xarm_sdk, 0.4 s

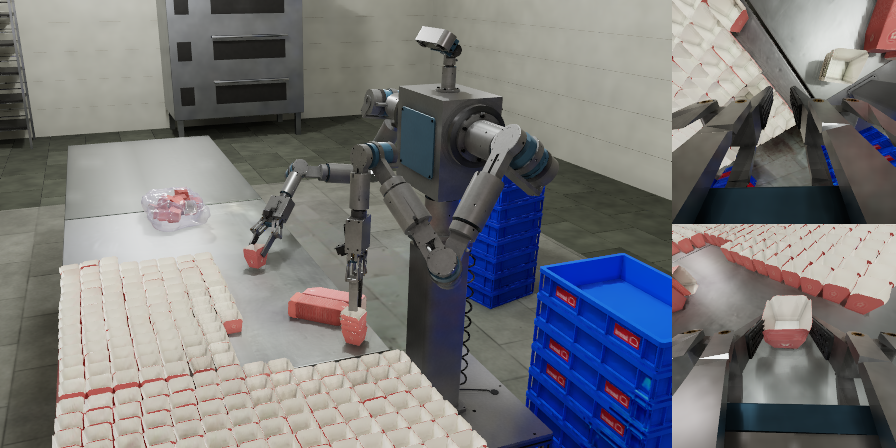R 489 -335 62, 60 51 -62, 60 -80 -8, 54. L 400 316 169, 7 10 -99, -61 -78 -12, 23. Camera 947 1675 906, -32 -88 -34, -94 34 0
right.set_servo_cartesian([488.6, -334.7, 62.3, -172.6, -51.2, 31.1])
right.set_gripper_position(490)
left.set_servo_cartesian([399.5, 316.5, 168.7, -172.8, 0.3, -37.8])
left.set_gripper_position(206)

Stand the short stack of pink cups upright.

right.set_servo_cartesian([489.8, -334.9, 46.3, -174.7, -53.5, 33.2])
right.set_gripper_position(732)
left.set_servo_cartesian([399.5, 316.5, 168.7, -172.8, 0.2, -37.8])
left.set_gripper_position(218)
